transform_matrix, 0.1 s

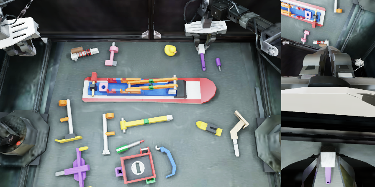R 385 -204 15, -22 -3 -98, 8 -100 1, 23. L 199 334 285, 18 -12 -98, -24 96 -16, 0. Camera -127 -7 849, 35 5 -94, 3 -100 -4
right matrix: 0.973 0.075 -0.220 0.385 0.072 -0.997 -0.026 -0.204 -0.221 0.010 -0.975 0.015; gripper: 0.023
left matrix: -0.953 -0.242 0.180 0.199 -0.265 0.957 -0.121 0.334 -0.143 -0.163 -0.976 0.285; gripper: 0.000

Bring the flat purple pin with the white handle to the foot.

right matrix: 0.973 0.078 -0.218 0.385 0.074 -0.997 -0.026 -0.203 -0.220 0.009 -0.976 0.018; gripper: 0.000
left matrix: -0.954 -0.242 0.179 0.199 -0.265 0.957 -0.120 0.334 -0.143 -0.162 -0.976 0.285
